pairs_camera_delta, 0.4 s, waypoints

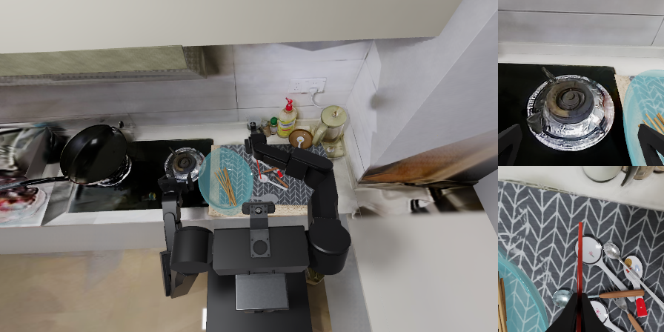R 29 -85 1339, -4 16 99, 99 -15 7, 3. L -322 43 1238, -3 -64 77, 100 -7 -2, 99. Camera 1298, -2 -48 -88

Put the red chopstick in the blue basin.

R: position x=-93 y=+63 z=-26 rotation rx=-2.1 ry=-0.7 rz=-2.4 grip=-3 | L: position x=+0 y=+0 z=+0
